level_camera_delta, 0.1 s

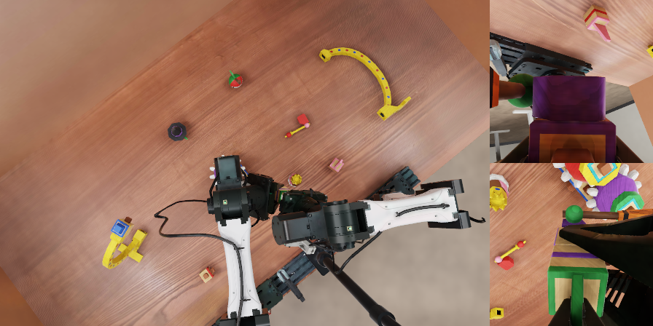R 102 979 10, -31 90 31, -95 -33 1, 5. L 85 1032 22, 68 73 13, 10 -26 96, 31. Camera 1273, 0 100 9, 100 0 0

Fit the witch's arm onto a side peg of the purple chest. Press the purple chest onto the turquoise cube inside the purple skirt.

R505517503506501499495 L515475495505503491469
